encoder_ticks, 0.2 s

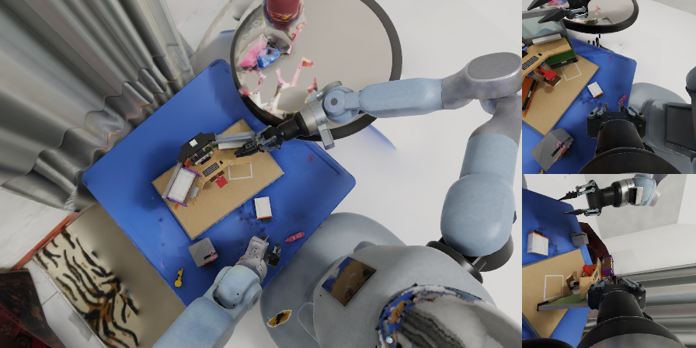R joints -12 27 -57 94 -32 28 26, 458 -71 232, 38 91 -15, 22 7 97, 19. L joints -22 -39 95 -128 -77 34 -14, 238 31 116, 3 -44 -90, -94 -31 12, 32. Camera 267 52 1304, 10 -11 -99, -73 -69 0
1909,2351,1397,3120,1680,2372,2340,19,1801,1608,3127,591,1168,2432,1889,32

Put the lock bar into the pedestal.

1909,2351,1397,3120,1680,2372,2340,20,1759,1547,3173,610,1236,2407,1960,32
